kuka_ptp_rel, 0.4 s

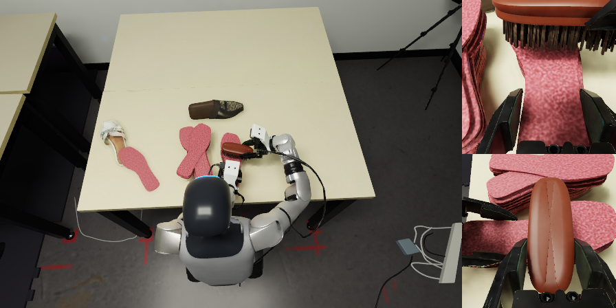R joints -58 -53 24 23 34 20 76, 337 -103 130, 16 85 -50, 98 -20 -3, 43. L joints -40 -1 -44 -23 -59 57 86, 286 -54 76, 86 -12 -49, -19 -98 -9, 56. Camera -139 -43 1031, 46 -1 -89, -5 -100 -1

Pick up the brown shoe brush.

R: PTP_REL {A1 2.18, A2 0.52, A3 0.28, A4 -3.33, A5 0.33, A6 0.56, A7 -2.76}
R: GRIP(0.0)
L: PTP_REL {A1 0.21, A2 -0.44, A3 -0.38, A4 1.05, A5 0.67, A6 -0.71, A7 0.07}
L: GRIP(44.7)
